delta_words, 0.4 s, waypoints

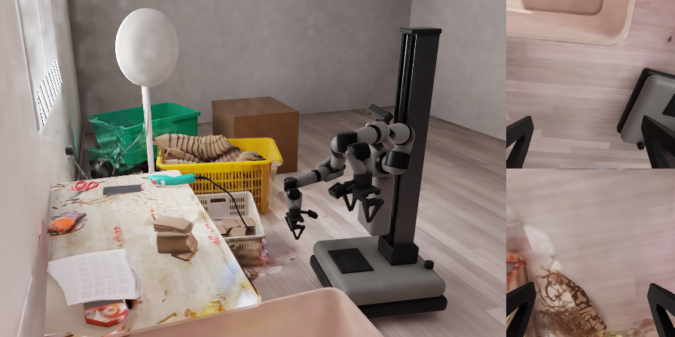R 200 1099 2102, 2 100 -3, 17 -4 -98, 89. L 327 644 1363, 0 100 -1, -42 1 91, 89. Base. Camera 859, 0 34 94, 100 0 0

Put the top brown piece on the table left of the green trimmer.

R right 0 tipaway 0 close 1 L right 0 tipaway 0 B519506477
